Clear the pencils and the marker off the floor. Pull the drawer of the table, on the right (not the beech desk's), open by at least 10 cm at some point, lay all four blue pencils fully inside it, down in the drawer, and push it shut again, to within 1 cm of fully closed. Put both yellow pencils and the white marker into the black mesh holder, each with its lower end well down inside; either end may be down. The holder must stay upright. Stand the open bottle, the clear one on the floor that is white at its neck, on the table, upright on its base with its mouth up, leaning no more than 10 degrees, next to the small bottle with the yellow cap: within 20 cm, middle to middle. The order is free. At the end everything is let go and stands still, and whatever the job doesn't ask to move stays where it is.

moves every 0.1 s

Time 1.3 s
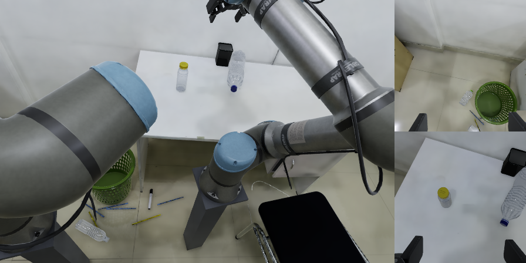C549 R536587446487589544595499531088 L364586393486588545596501527088

R500500500500500500460 L500500500500500500460
R500500500500500500460 L500500500500500500460
R500500500500500500460 L500500500500500500460
R500500500500500500460 L500500500500500500460
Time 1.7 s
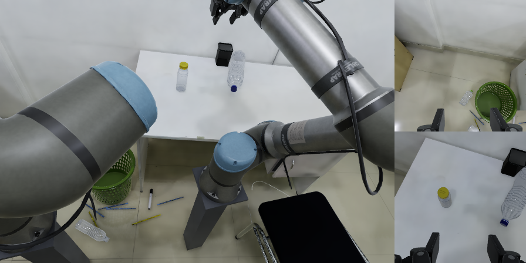C549 R536587446487589544595499531051 L364586393486588545596501527050

R500500500500500500461 L500500500500500500465
R500500500500500500472 L500500500500500500472
R500500500500500500486 L500500500500500500484
hold
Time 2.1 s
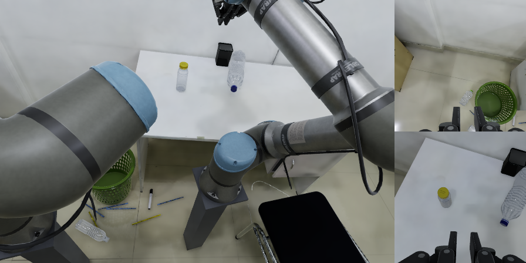C549 R536587446487589544595499531018 L364586393486588545596501527019

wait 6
R500502501
R501507501497501501500
R503515502494502502500
R506524503490503503500
R508532504487505504500
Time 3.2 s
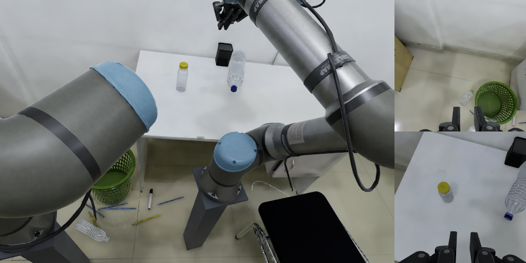C549 R537592447485591538596503529018 L364586393486588545596501527019

R511539505484506506500
R513544505482508509500
R517548504481509512500
R520550504480512515500
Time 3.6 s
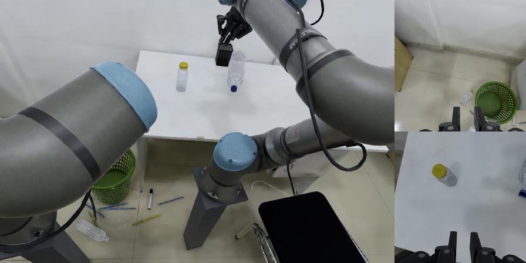C549 R542609448476596517597521516018 L364586393486588545596501527019

R525550505480514518500
R529549506480516522500
R534547507482519526500
R539544507484522529500
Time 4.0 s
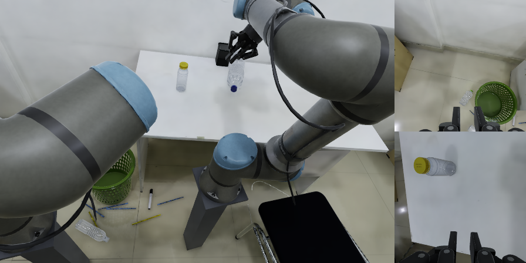C549 R553627450451587503587549487018 L364586393486588545596501527019

R546539508487526532500
R553535509491528534500
R563532509494532535500
R573529507498534535500
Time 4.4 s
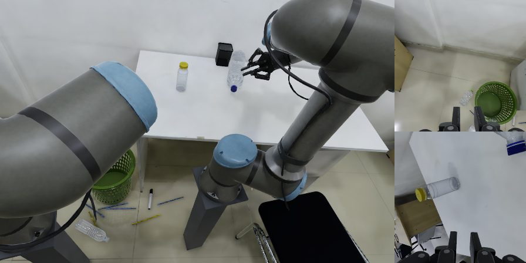C549 R573639453422560518548575455018 L364586393486588545596501527019

R585526503501538534500
R595525496505540533500
R604525486507543531500
R611526474510544529500
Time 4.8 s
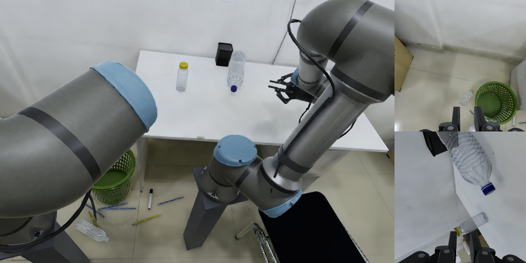C549 R608648451425525562489587452018 L364586393486588545596501527019

R614527460511546526500
R613530446512546523500
R608533433511546520500
R600535422511544517500
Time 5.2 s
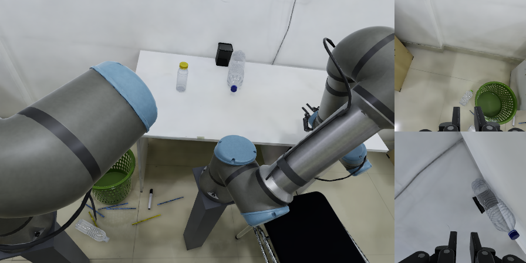C549 R648659430469497595445582485018 L364586393486588545596501527019

R590536414510542515500
R576536410509540513500
R563536410508537511500
R548534415506533509500
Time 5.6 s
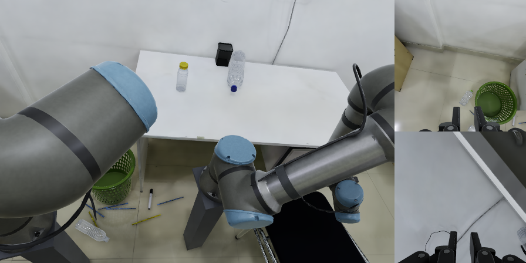C549 R675672398520484597435572525018 L364586393486588545596501527019

R536531424505527508500
R525525437504522506500
R517520452503516504500
R509512470502510502500
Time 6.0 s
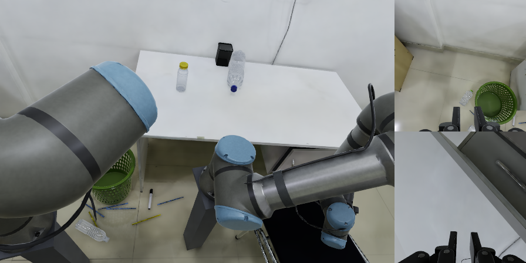C549 R684680376545482587439565545018 L364586393486588545596501527019

R504506487501504501500
R501501497
hold
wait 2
R507506507499500496500
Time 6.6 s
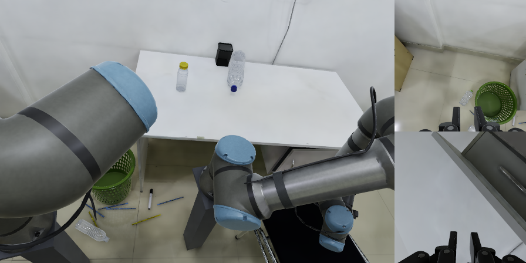C549 R685681375547482586440565547018 L364586393486588545596501527019

R522520527496499484500
R537540555494498468500
R539557578494498456500
R526565587497498453500
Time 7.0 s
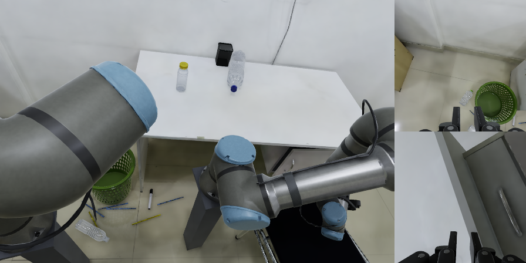C549 R696695394536471589470586541018 L364586393486588545596501527019

R509560579499499459500
R498543554501500472500
R496521525501500487500
R498506506500500497500
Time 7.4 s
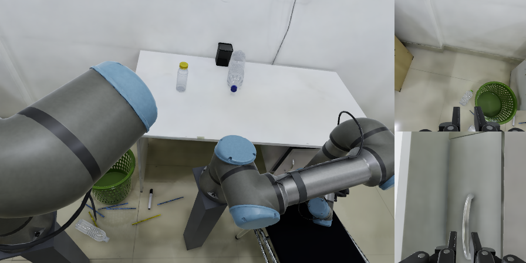C549 R697709412524461589499591541018 L364586393486588545596501527019

hold
hold
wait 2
R501497505
R502496510
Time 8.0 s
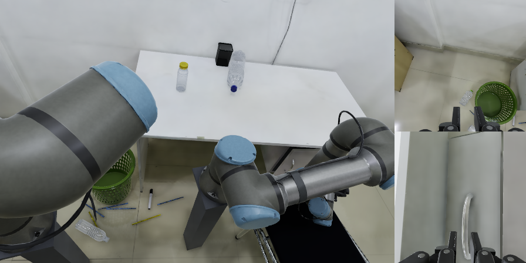C549 R697709413525461589498592540018 L364586393486588545596501527019

R503495515
R502495516
R503494516
R503493516
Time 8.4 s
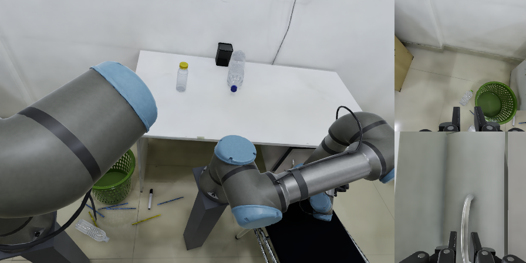C549 R698707418525461589498592540018 L364586393486588545596501527019

R503494516
R503493516
R503494516
R504494515
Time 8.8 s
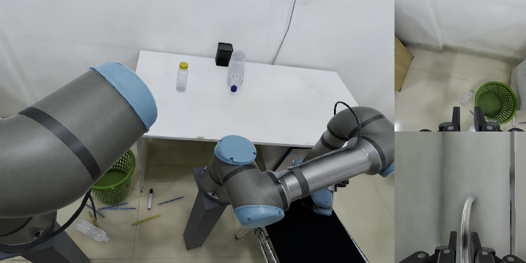C549 R699705423525462589498592540018 L364586393486588545596501527019

R503494511
R503494507
R501495500
R500497496
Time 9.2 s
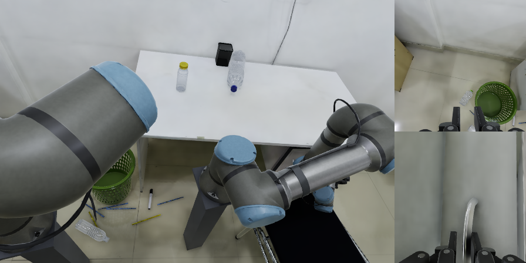C549 R700703425525461589498592540018 L364586393486588545596501527019

R500498492
R501499490
R501499487
R501499484
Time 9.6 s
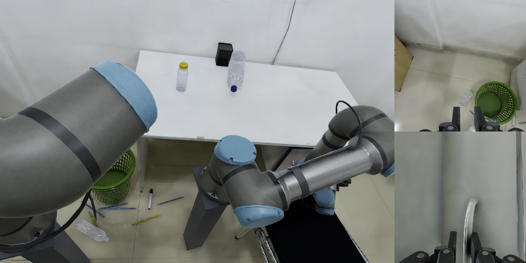C549 R700703422524462589498592540018 L364586393486588545596501527019

R501499487
R501499487
R501499487
R501499485
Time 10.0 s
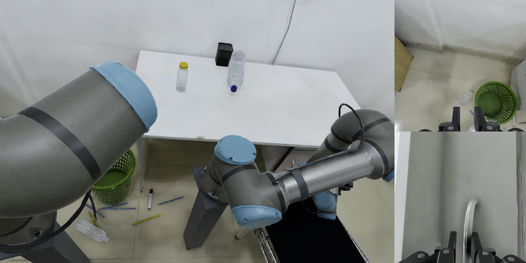C549 R700703417524462589498592540018 L364586393486588545596501527019

R501499486
R501499485
R501499486
R501499485
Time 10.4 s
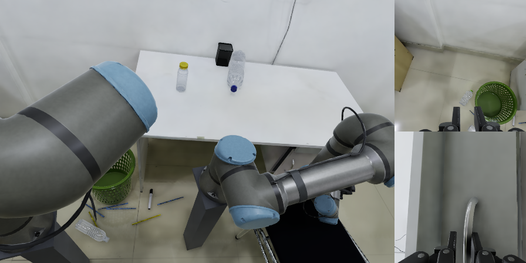C549 R700703412524462589498592540018 L364586393486588545596501527019

R501499485
R501499486
R501499486
R501499485
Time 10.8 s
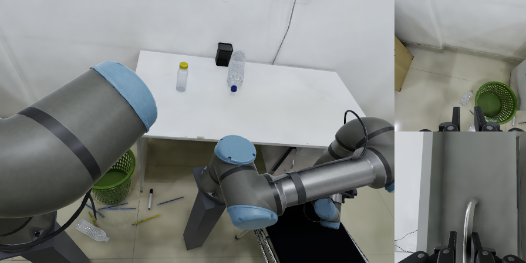C549 R700703407524462589498592540018 L364586393486588545596501527019

R501499485
R501499486
R501499485
R501499486
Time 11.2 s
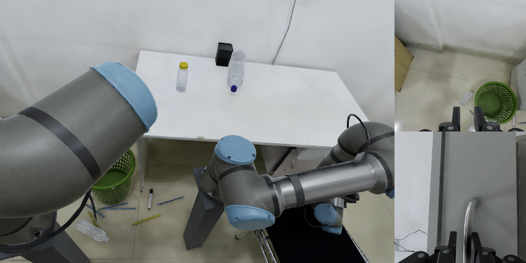C549 R701703402525462589498592540018 L364586393486588545596501527019

R501499486
R501499486
R501499486
R501499486
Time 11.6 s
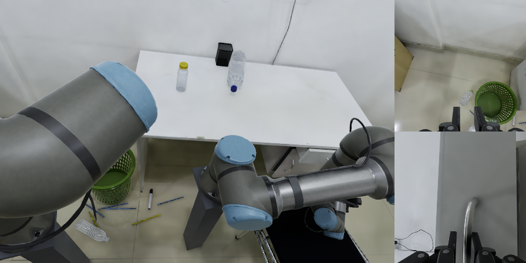C549 R701703397525462589498592540018 L364586393486588545596501527019

R501499485
R501499486
R501499486
R501499486
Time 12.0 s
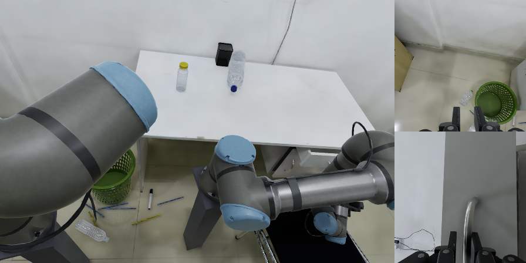C549 R701703392525462589498592540018 L364586393486588545596501527019

R501499486
R501499486
R501499485
R501499486
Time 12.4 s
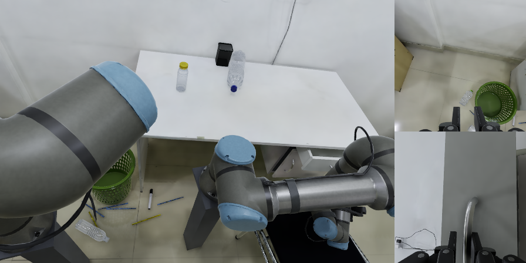C549 R701703387525462589498592540018 L364586393486588545596501527019

R501499486
R501499485
R501499485
R501499486
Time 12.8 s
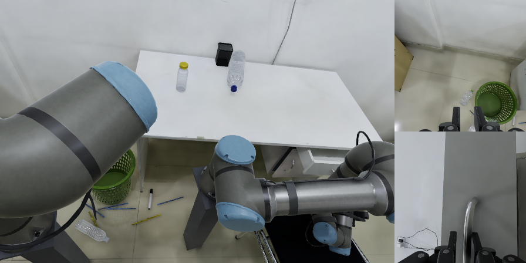C549 R701703382524462589498592540018 L364586393486588545596501527019

R501499486
R501499486
R501499485
R501499485
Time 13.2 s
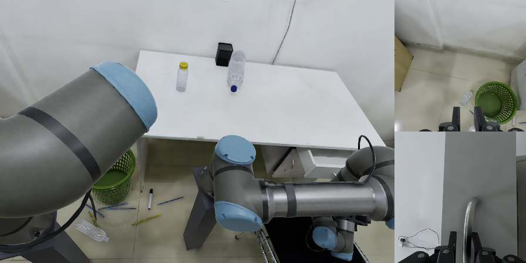C549 R701703377524462589498592540018 L364586393486588545596501527019

R501499487
R501499489
R501499490
R501499492
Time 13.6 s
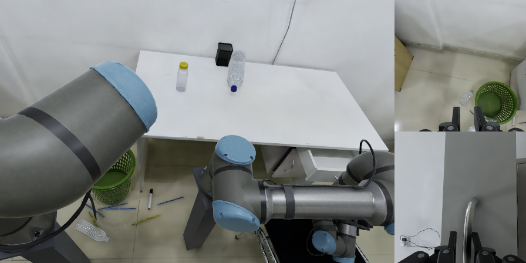C549 R701703373524462589498592540018 L364586393486588545596501527019

R501499496
R500502496
R499505494
R498507490
